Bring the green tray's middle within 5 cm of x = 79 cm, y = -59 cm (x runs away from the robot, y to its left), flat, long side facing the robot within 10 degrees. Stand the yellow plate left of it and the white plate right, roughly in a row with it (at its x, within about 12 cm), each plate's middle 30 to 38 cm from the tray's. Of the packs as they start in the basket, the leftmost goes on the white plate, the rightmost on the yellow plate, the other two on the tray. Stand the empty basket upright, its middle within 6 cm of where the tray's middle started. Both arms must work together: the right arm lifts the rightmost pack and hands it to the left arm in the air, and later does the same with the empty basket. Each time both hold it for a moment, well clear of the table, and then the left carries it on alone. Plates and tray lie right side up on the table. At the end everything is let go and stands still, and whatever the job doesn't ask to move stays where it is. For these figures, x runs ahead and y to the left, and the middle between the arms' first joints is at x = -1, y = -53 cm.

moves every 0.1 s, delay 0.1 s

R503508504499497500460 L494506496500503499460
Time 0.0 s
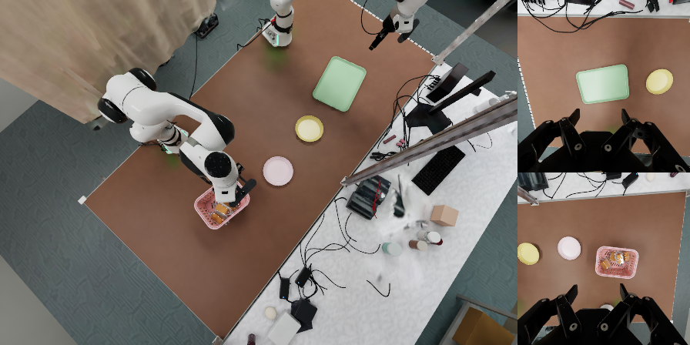C577 R468730290497600501432499426089e380682361 L647750476491599508438501422089e566687550

R506516508498494500460 L487512491500506498460
R511526514496490500460 L478521485500510496460
R512533519495486500460 L471528482500513494460
R510536521493484500460 L467531484500515493461
R507537521492484500468 L465530487500516493471
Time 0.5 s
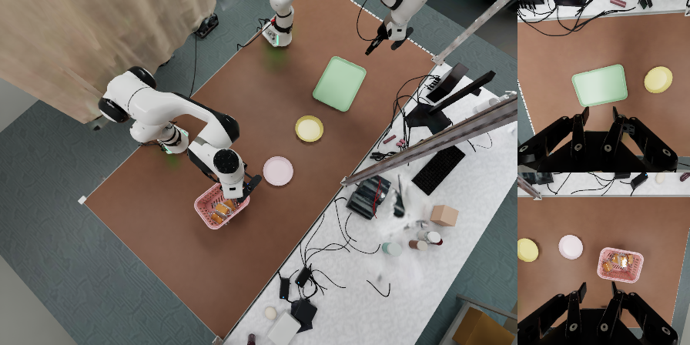C577 R474740295497600499440498420048e380682363 L641757468494599508431501428045e564686550

R505536521492483500478 L465529490500516492481
R504536520492483500487 L466528491500516492491
R504536520491483499500 L466528491500516492500
R505536519491483499500 L466528491500516492500
R505536519491483499500 L467528491499516492500
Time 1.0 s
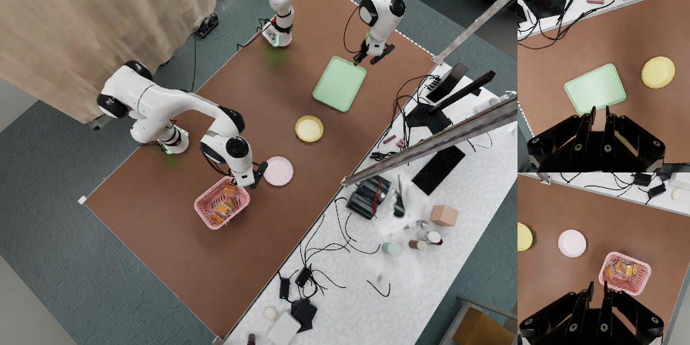C577 R479753302498600493454493411026e378681367 L630767461501600508420506440026e559685551

R505535519492483500500 L467528490499516492500
R506535519492483500500 L468528490499516491500
R507535519492483500500 L468528490499516491500
R508535518492483499500 L468527489499516492500
R508534518492483499500 L468527489499516492500
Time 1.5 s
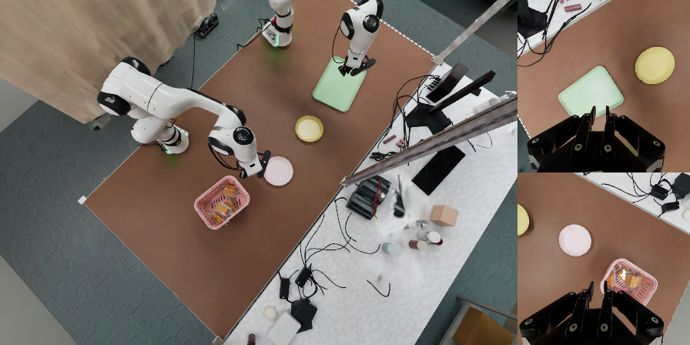C577 R485770312501599484474485405026e377680370 L617781452510599506410512457026e555684550

R508534518492483499500 L469526489499516492500
R509534518492482500500 L469526488499516492500
R510535518492482500500 L469527487499516492500
R512536517493482500500 L469528485499516492500
R514537517493483500500 L470529484499515493500
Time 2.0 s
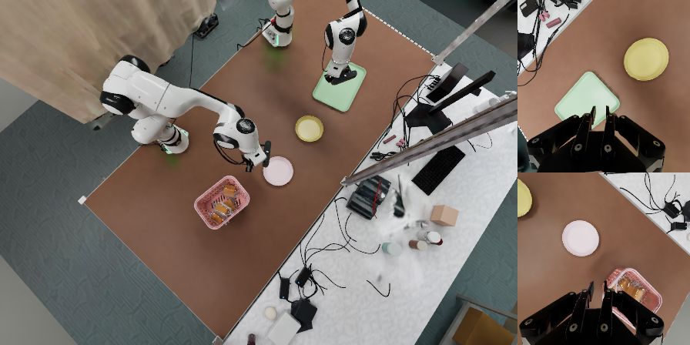C577 R489784320505597477493477403026e379681370 L605791446519598503405519476026e552684549

R515538517493483499500 L470530482499514493500
R516538517493483499500 L470531481499514493500
R516538518494483499500 L470532480499514493500
R516538518494484499500 L469532480499513493500
R517538519494485499500 L469532479499513493500
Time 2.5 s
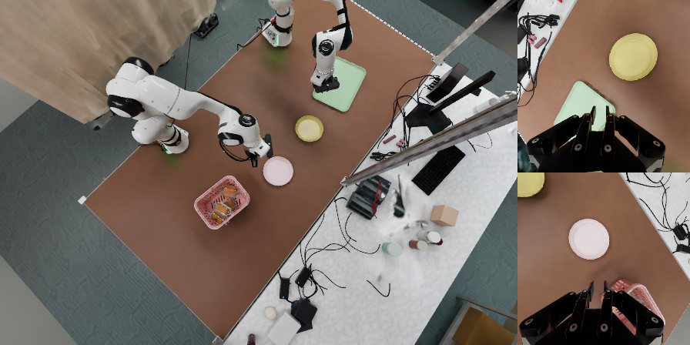C577 R494798327511595472514470406026e384682368 L593802439526596499404526494026e552686544

R517538519494486499500 L469531479498513494500
R518538520494486499500 L468531478498513494500
R518538521494486499500 L469531479498514494500
R519539521495486499500 L468531478498514494500
R519539521495486498500 L468531478498514494500
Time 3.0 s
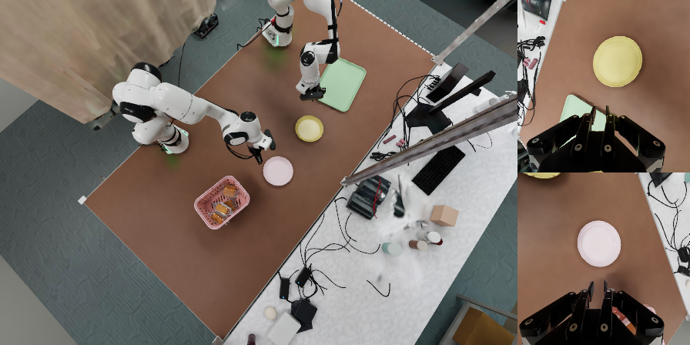C577 R499811334516593467530464412026e392684365 L583813432532594494406533510026e553689537

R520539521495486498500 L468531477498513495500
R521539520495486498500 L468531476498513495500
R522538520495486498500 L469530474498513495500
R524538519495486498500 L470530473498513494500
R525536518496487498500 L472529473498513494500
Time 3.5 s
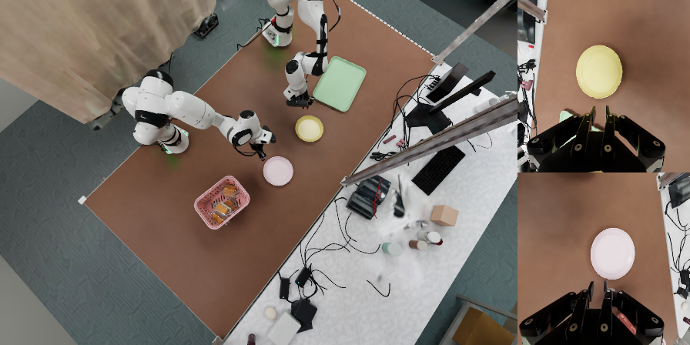C577 R504827344524590465548457424026e403690361 L569825424537592487412539528026e552694528

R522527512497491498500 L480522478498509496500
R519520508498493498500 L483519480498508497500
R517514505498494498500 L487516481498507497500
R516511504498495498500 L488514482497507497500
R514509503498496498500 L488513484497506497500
